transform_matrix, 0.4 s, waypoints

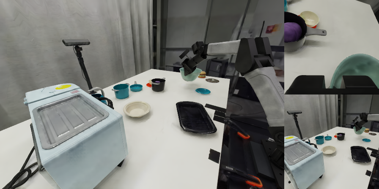R 429 -438 127, 67 -33 -66, -16 -94 31, 3. Camera 265 423 388, 50 -73 -46, -84 -54 -5
matrix: 0.725 -0.156 0.671 0.429 0.108 -0.936 -0.335 -0.438 0.680 0.315 -0.662 0.127; gripper: 0.003

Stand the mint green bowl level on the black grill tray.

matrix: 0.735 -0.216 0.643 0.391 0.058 -0.924 -0.378 -0.284 0.676 0.315 -0.666 0.125; gripper: 0.000
